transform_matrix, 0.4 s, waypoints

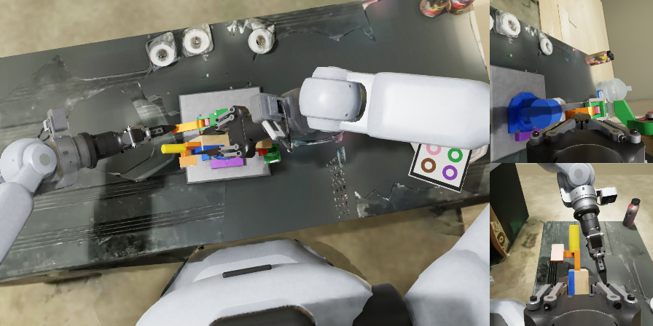R 347 39 361, 3 73 -68, 100 -3 2, 27. L 418 96 242, 18 -88 -44, -11 -46 88, 0. Camera 118 1 1500, 16 -3 -99, -18 -98 0
right matrix: 0.003 0.999 0.033 0.347 0.683 -0.026 0.730 0.039 0.730 0.020 -0.683 0.361; gripper: 0.027
left matrix: 0.978 -0.107 0.180 0.418 0.111 -0.463 -0.879 0.096 0.178 0.880 -0.441 0.242; gripper: 0.000

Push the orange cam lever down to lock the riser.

right matrix: -0.009 0.999 0.033 0.347 0.673 -0.018 0.739 0.043 0.739 0.029 -0.673 0.392; gripper: 0.000
